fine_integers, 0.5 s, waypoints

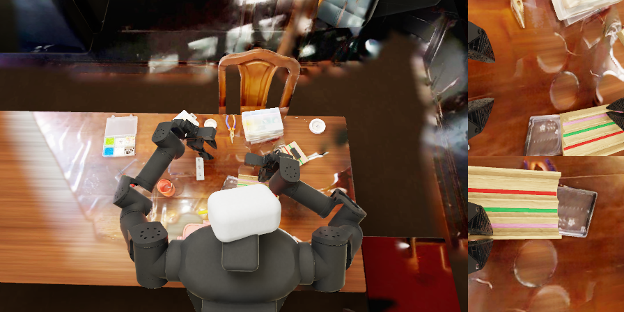R 370 -94 63, 3 25 -97, 99 -12 0, 5. L 478 121 87, -12 -49 -87, -97 22 0, 44. Camera -5 8 1345, 35 1 -94, 2 -100 -1
37006,-9411,6310,-22119,-19635,-2805,543,47775,12101,8679,16802,-21083,4437,4382

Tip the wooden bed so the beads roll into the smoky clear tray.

37146,-9186,6773,-22470,-19904,-2123,0,47762,12111,8656,16830,-21039,4372,4460
